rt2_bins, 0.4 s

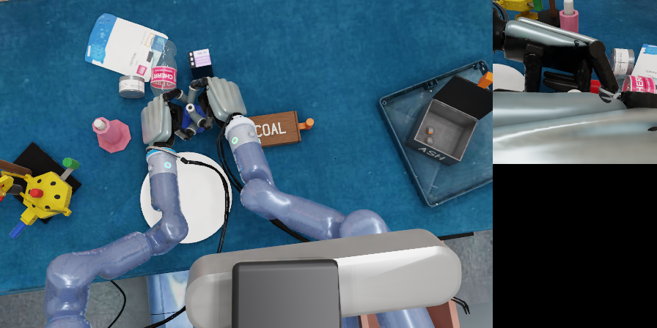R 537 104 99, -8 86 -50, 100 9 0, 16, tips -32 87 128, -30 126 130, -28 83 92, -42 84 79, -72 97 92. L 534 108 70, 29 -80 -52, 94 34 0, 32, tips 17 78 125, 15 134 127, 15 85 84, 29 85 71, 58 99 87. Camera 239 3 1121, 16 -1 -99, -6 -100 0

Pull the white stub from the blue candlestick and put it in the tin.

0 128 128 132 128 128 128 255 128 128 128 128 128 128 128 128 128 128 128 128 128 128 128 128 128 128 127 128 128 255 128 128 128 128 128 128 128 128 128 128 128 128 128 128 128
